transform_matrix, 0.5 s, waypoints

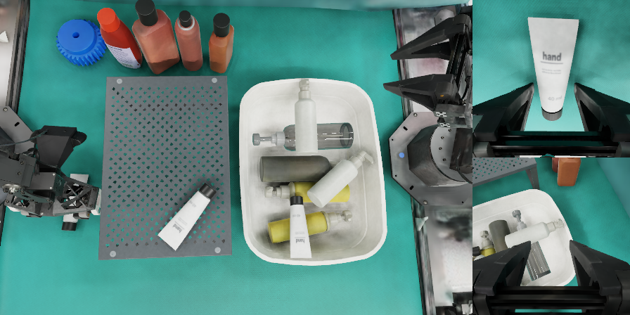R 79 -261 276, 27 68 -68, 94 -35 1, 45. L -111 289 18, -23 4 -97, -5 -100 -3, 45. Camera -127 -8 691, 18 -5 -98, 0 -100 5
right matrix: 0.234 0.935 0.266 0.079 0.641 -0.354 0.681 -0.261 0.731 0.012 -0.682 0.276; gripper: 0.045
left matrix: 0.973 -0.050 -0.227 -0.111 -0.042 -0.998 0.043 0.289 -0.229 -0.033 -0.973 0.018; gripper: 0.045

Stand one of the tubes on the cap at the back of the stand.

right matrix: 0.234 0.935 0.266 0.079 0.640 -0.355 0.681 -0.261 0.731 0.011 -0.682 0.276
left matrix: 0.972 -0.066 -0.226 -0.111 -0.058 -0.997 0.043 0.291 -0.228 -0.029 -0.973 0.016; gripper: 0.000
